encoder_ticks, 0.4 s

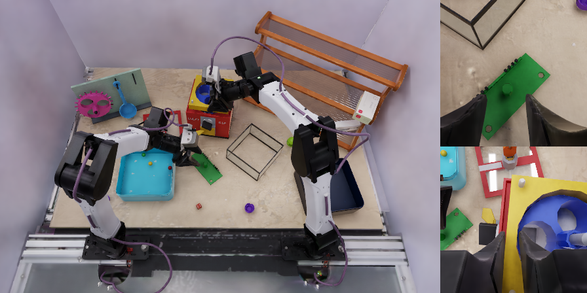R joints 25 124 109 -35 -47 -45, 438 25 173, 7 85 -51, 100 -6 5, 16. L joints -19 103 54 -13 61 60, 292 61 74, -8 -90 -43, -100 9 -1, 45. Camera -155 3 963, 48 -2 -88, 0 -100 2
2338,3457,3291,1653,1508,1540,16,1828,3221,2663,1897,2740,2729,45

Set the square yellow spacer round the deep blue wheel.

2338,3457,3289,1658,1508,1540,30,1828,3221,2663,1897,2740,2729,45
